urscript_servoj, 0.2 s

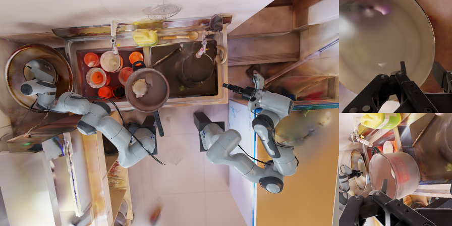R joints 45 -82 -61 -152 -20 119 -148, 376 -283 386, 32 71 -63, -23 -59 -78, 88. L joints 33 72 39 -60 -45 133 -71, 463 954 19, 10 21 -97, -60 -77 -23, 44. Camera 453 31 1525, -18 1 -98, -7 -100 0
servoj([0.7850, -1.4233, -1.0607, -2.6538, -0.3556, 2.0804, -2.5744]) # right
rq_move(0) # right
servoj([0.5748, 1.2492, 0.6744, -1.0482, -0.7796, 2.3235, -1.2438]) # left
rq_move(127) # left

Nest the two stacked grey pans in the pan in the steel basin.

servoj([0.4105, 0.9676, 0.6894, -1.5323, -0.8380, 2.5029, -1.0966]) # left
rq_move(114) # left
